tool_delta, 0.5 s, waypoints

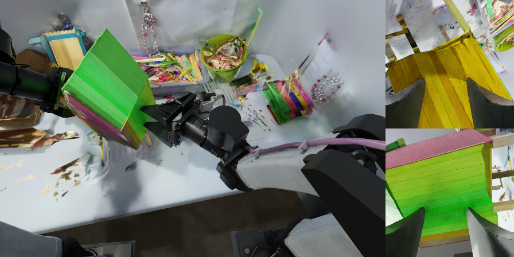R -88 400 232, -82 8 57, -3 98 -18, 54. L -230 404 277, 55 78 29, 24 -48 85, 54. Camera 557, 3 89 45, 100 -3 0

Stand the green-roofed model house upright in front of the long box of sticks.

R479465489495480495501 L430492467478484476501
